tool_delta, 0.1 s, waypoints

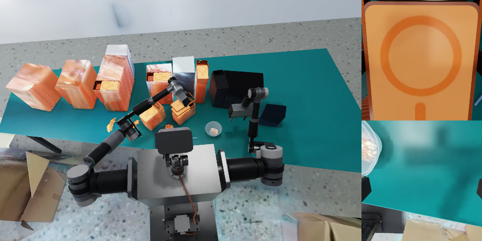R 347 1196 616, -1 100 -1, 100 1 10, 82. L -8 1209 763, 19 97 15, 61 0 -79, 78. Camera 1401, -1 89 46, 100 2 0

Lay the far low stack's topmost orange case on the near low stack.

R498498502 L484487497501500500494
